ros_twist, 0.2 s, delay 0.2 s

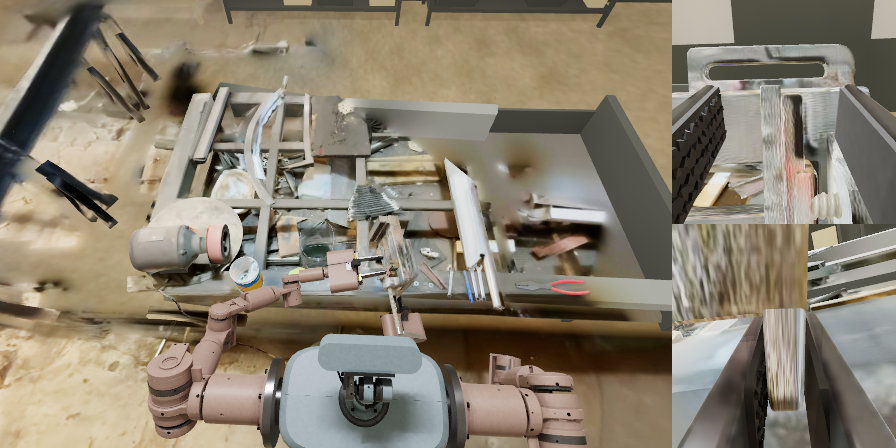R 436 -149 21, 99 17 1, 16 -95 -26, 13. L 471 -81 183, 13 -98 13, -99 -13 -2, 49. Camera -89 38 1318, 54 3 -84, 4 -100 -1

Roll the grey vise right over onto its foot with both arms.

right_twist: {linear: {x: 0.000, y: 0.000, z: 0.000}, angular: {x: 0.00, y: 0.00, z: 0.00}}
right_gripper: {position: 0.000}
left_twist: {linear: {x: 0.005, y: -0.079, z: -0.002}, angular: {x: -0.14, y: 0.00, z: 0.03}}
left_gripper: {position: 0.048}
